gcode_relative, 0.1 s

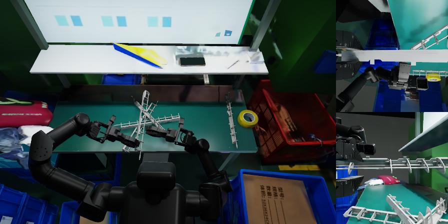R 426 78 190, 20 98 -1, 0 -1 -100, 32. L 320 132 208, -18 -85 -49, -1 -50 87, 24. Camera -148 -44 1255, 56 0 -83, 3 -100 2

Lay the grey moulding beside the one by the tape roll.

T1 G91 G1 X0.9 Y6.5 Z0.1 A0.0 B0.0 C0.0 S30.3
T2 G91 G1 X0.0 Y0.0 Z0.0 A0.0 B0.0 C0.0 S9.2
